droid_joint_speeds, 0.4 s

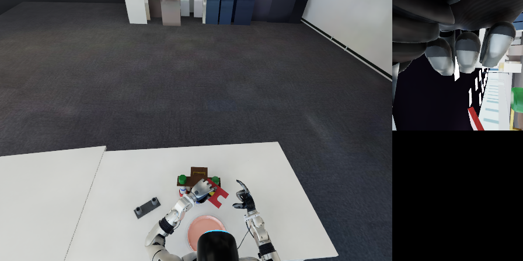R joints 2 -44 8 -13 43 -10 3, 301 -132 258, 15 95 28, -95 22 -22, 83, tips -25 -42 123, -24 -152 118, -1 -82 78, 13 -84 73, 29 -89 66. L joints -36 30 -28 -18 41 5 -30, 319 -38 223, 8 -67 -74, 58 -57 58, 17, tips 22 76 131, 19 105 130, 20 80 82, 32 83 75, 44 86 63. Camera -127 66 1125, 68 -3 -73, -1 -100 3

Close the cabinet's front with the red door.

[0.00, 0.01, 0.00, 0.00, 0.01, -0.01, 0.02, 0.00, 0.000, 0.000, 0.000, 0.000, 0.000, 0.000, 0.000, 0.000, 0.000, 0.000, 0.000, 0.000, 0.000, 0.000, 0.000, -0.03, 0.33, -0.34, 0.07, 0.86, -0.43, 0.53, 1.00, 0.000, 0.000, 0.000, 0.000, 0.000, 0.000, 0.000, 0.000, 0.000, 0.000, 0.000, 0.000, 0.000, 0.000, 0.000]
